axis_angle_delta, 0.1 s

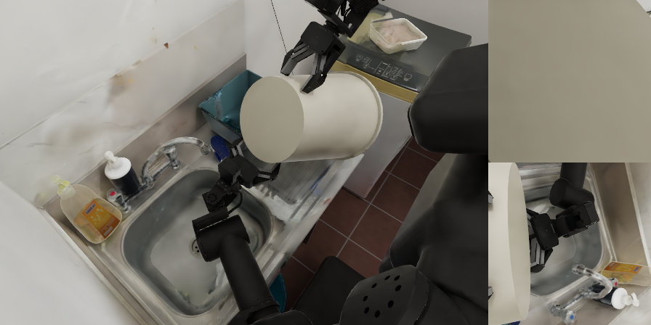R 397 -129 497, 19 64 -75, 94 -33 -5, 70. L 414 -60 306, -4 -98 17, -99 1 -14, 107. Camera 142 368 933, 37 -45 -81, -78 -63 -1

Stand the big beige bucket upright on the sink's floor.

right position: 0.0 0.3 -0.4; rotation: -1.00 -0.07 -0.07 0.5; gripper: 5.9
left position: 0.1 -0.1 0.3; rotation: -0.90 -0.43 0.04 1.4; gripper: 10.6
